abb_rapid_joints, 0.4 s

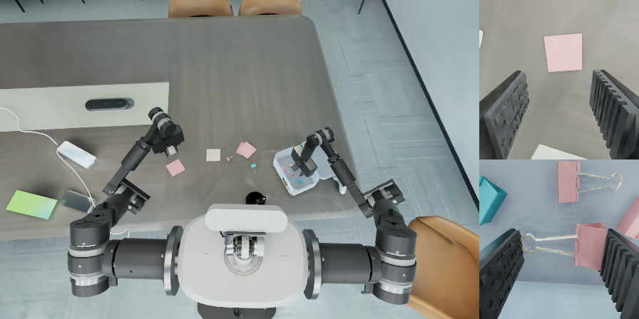R joints -55 69 54 -82 36 101 -90, 517 -295 32, 0 -1 -100, 87 50 -1, 45. L joints -123 -81 128 -105 -32 124 100, 518 324 192, 0 0 -100, -52 86 0, 40. Camera -109 20 1345, 46 -1 -89, 2 -100 2
T_ROB_R: MoveAbsJ [-54.8,68.6,53.7,-82.0,36.0,100.6,-89.9], vmax, fine, tool0;
T_ROB_R: g_MoveTo 45.4;
T_ROB_L: MoveAbsJ [-122.7,-81.2,127.8,-104.9,-31.6,123.5,100.1], vmax, fine, tool0;
T_ROB_L: g_MoveTo 40.1;

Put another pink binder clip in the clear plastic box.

T_ROB_R: MoveAbsJ [-54.9,68.6,53.7,-82.1,36.1,100.5,-89.9], vmax, fine, tool0;
T_ROB_R: g_MoveTo 62.5;
T_ROB_L: g_MoveTo 39.7;
